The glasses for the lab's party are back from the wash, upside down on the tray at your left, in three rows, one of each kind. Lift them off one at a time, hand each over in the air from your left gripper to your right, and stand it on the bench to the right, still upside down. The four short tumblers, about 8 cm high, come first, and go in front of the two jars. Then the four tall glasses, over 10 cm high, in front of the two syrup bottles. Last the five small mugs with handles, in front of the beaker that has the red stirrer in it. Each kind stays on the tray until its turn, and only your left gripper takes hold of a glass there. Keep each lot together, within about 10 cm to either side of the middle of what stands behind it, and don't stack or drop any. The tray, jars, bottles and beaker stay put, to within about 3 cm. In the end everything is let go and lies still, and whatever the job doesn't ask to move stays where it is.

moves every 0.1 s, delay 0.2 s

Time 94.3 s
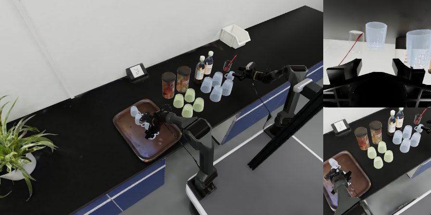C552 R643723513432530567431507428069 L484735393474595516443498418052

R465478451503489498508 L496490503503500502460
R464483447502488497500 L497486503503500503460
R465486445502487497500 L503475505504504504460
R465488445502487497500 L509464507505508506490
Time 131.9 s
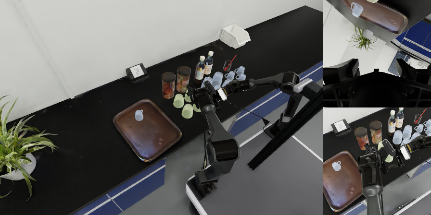C552 R558699415410525465543545422084 L544688412506581558440456567055

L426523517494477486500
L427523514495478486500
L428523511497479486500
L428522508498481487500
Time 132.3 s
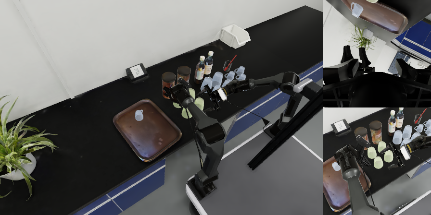C552 R558699415410525465543545422084 L520696420501585553421469552059

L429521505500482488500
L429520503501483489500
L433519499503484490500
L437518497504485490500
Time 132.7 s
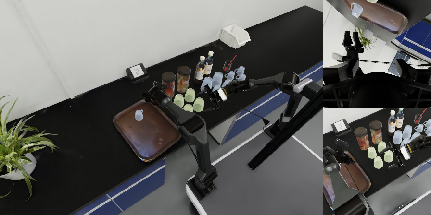C552 R558699415410525465543545422084 L489710425499587549406482530059

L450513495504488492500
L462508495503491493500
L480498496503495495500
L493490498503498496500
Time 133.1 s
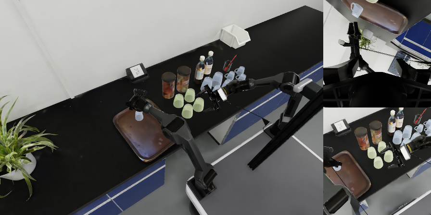C552 R558699415410525465543545422084 L469721424498587549402489515059

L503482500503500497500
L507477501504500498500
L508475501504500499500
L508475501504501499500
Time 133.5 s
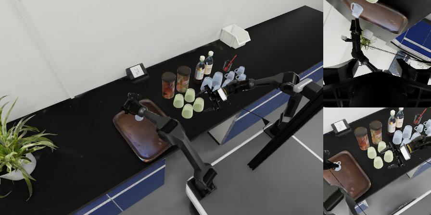C552 R558699415410525465543545422084 L463727424499588548401492512059

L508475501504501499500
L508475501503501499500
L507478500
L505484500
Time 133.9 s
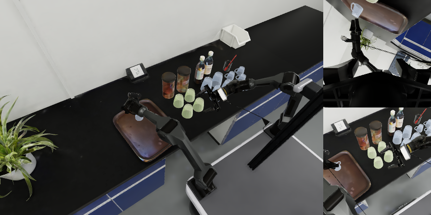C552 R558699415410525465543545422084 L464725424500587550401493511059

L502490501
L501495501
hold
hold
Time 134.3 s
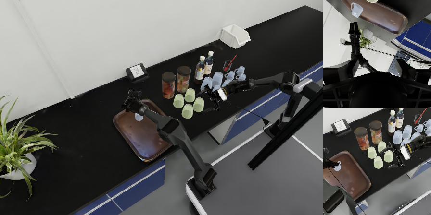C552 R558699415410525465543545422084 L465721424500586551401493512059

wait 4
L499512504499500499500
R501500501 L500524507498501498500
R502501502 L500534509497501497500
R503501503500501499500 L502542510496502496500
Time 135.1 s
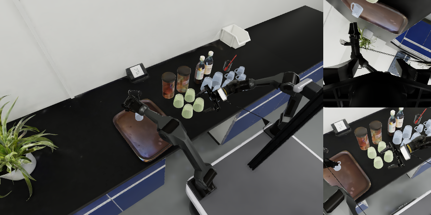C552 R558699415410525465543545422084 L464721424500586551401493512059

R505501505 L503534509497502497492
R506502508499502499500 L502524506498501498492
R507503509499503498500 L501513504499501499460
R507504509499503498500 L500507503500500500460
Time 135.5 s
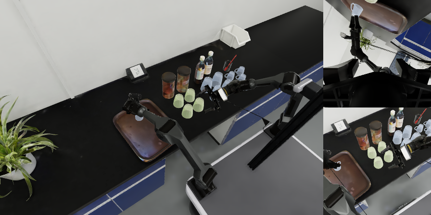C552 R559699415410525465543545422084 L465731426504588548401497513054

R507503509499503498500 L501501502500500501460
R507504509499503498500 L502496501501500501460
R507504510499503498500 L510487502501502502460
R507504510499503498500 L518477503501504503490
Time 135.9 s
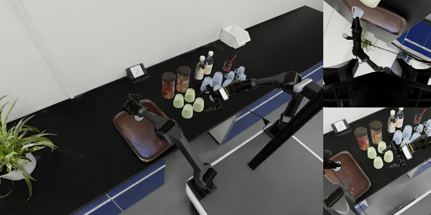C552 R561700417409526467542544420084 L465732427504588548401498513040

R507505510499503498500 L537466506501508505490
R508505509499503498500 L552460507500511507490
R508505509499503498500 L568461505499515508490
R507505509499503498500 L576465502499518509490
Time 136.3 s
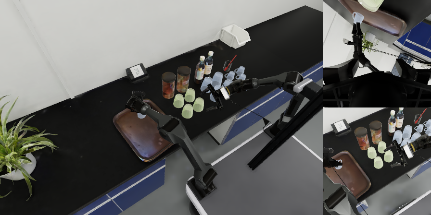C552 R563701418409527469540543419084 L475722428505588548402495519040

R507505509499503498500 L580469498499519510490
R507505509499503498500 L579472494500520511490
R507505509499503498500 L579474491501521512490
R507506509499503498500 L578476488502521513490
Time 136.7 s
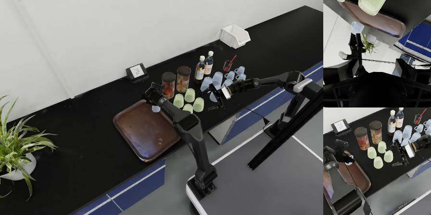C552 R565701420408528471539542418084 L503708427508588547409487539040

R508506509499503498500 L577479486503522514490
R508506509499503498500 L576481484505523514490
R504504506 L575485483506525515490
R500503504500500499500 L574487483507526515490
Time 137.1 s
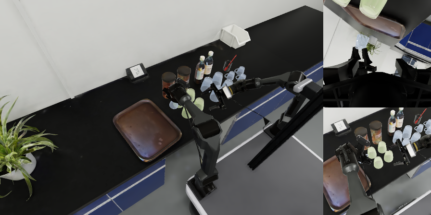C552 R568702421408528473537541416084 L532697420509586549424474560040

R491500497501497500500 L564493484507525514490
R483496491502495501500 L554497487506522513490
R476494484502493503500 L536503493505516510490
R473495479502492503500 L521507499503511508490
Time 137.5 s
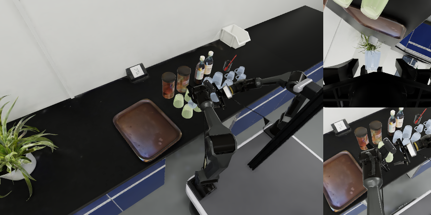C552 R567701422408528473537541417084 L555690411513583554446461575040

R478498483502493502500 L508510505502506506490
R483498488502495501500 L500512509500502505490
R490500495 L496513511500500504490
R495502499 L495513511500500504490
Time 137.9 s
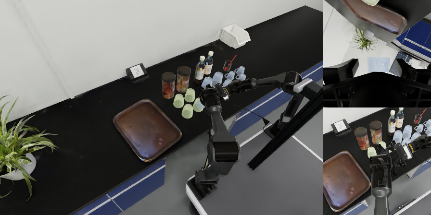C552 R560699415410525466542545421084 L563688407516582555457455579040

R497503501 L495513511500500503490
R497503502 L495513511500500503490
R497504501 L496512509
R497504502 L497510507
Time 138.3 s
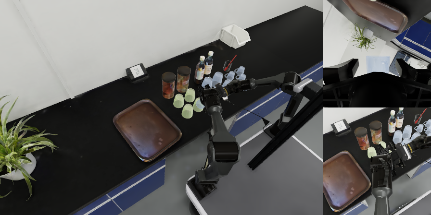C552 R558698414410525465543545422084 L563688408515581556458453578040

R498503501 L498506504
L499503501
hold
hold
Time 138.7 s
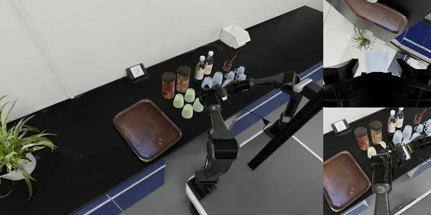C552 R558699415410525464544545422084 L562691409514582555459454579040

hold
hold
R500500500500500500473
R500500500500500500473
R500500500500500500460
